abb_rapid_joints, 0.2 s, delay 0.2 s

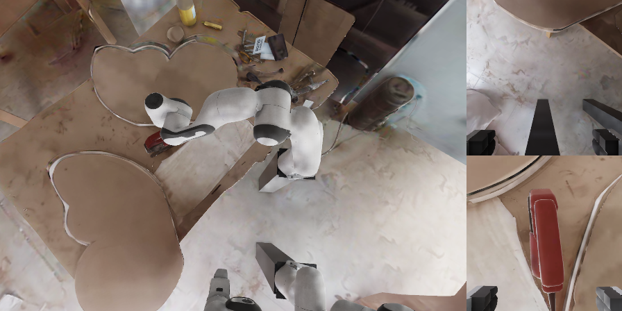R joints -7 23 0 -104 1 134 11, 662 -390 229, 12 -1 -99, 43 -90 6, 78. L joints 0 -38 0 -158 -1 120 45, 331 302 305, -1 -1 -100, 0 -100 1, 78. Camera 304 2 1289, 2 -25 -97, -100 -7 0
T_ROB_R: MoveAbsJ [-6.9,23.2,-0.3,-104.2,0.6,134.1,11.3], vmax, fine, tool0;
T_ROB_R: g_MoveTo 78.0;
T_ROB_L: MoveAbsJ [0.3,-37.5,-0.3,-157.8,-0.9,119.6,45.2], vmax, fine, tool0;
T_ROB_L: g_MoveTo 78.0;

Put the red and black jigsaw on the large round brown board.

T_ROB_R: MoveAbsJ [-7.2,24.5,-0.2,-102.7,0.6,134.1,10.8], vmax, fine, tool0;
